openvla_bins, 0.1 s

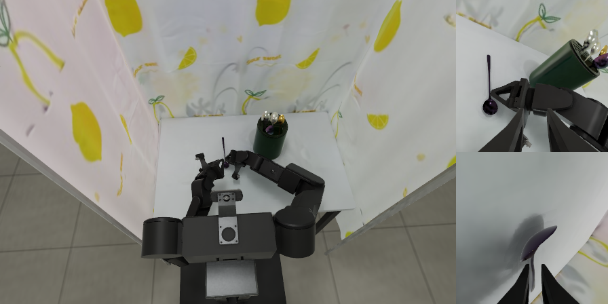R -3 37 1441, -64 6 77, -75 -28 -60, 12. L -35 43 1233, 43 -56 71, 77 -19 -61, 23. Camera 1287, -2 -50 -87

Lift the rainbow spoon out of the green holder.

128 129 128 128 128 128 31 128 128 128 128 128 128 62
